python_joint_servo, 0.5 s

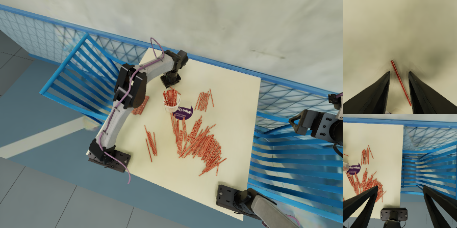R joints -12 75 91 -80 -5 -11, 275 -356 317, 46 -1 -89, 0 -100 1, 90. L joints -20 149 127 -65 -11 -67, 490 162 16, 13 15 -98, 73 -68 -1, 35. Camera 40 12 699, 36 11 -93, 29 -96 0
right.servo_j([-0.215, 1.305, 1.594, -1.388, -0.091, -0.197])
right.gripper.move(0.090)
left.servo_j([-0.354, 2.593, 2.214, -1.126, -0.189, -1.174])
left.gripper.move(0.035)

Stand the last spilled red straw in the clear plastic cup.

left.servo_j([-0.351, 2.585, 2.139, -1.058, -0.177, -1.173])
left.gripper.move(0.031)
